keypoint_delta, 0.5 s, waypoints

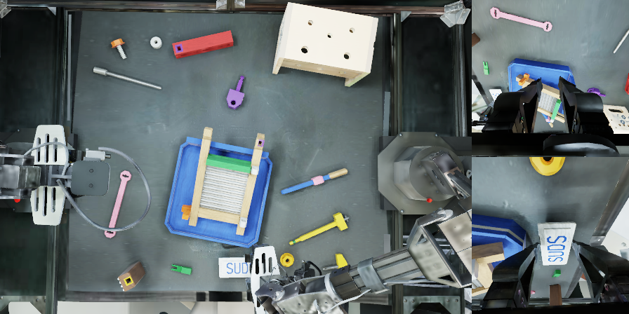R 47 823 -231, -23 97 2, 2 2 -100, 47. L -250 609 1, 25 97 0, 1 -1 100, 20. Camera 859, 2 100 5, 100 -2 0

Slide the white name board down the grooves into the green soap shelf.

R494315576500497478495499568 L500500500500500496500500505
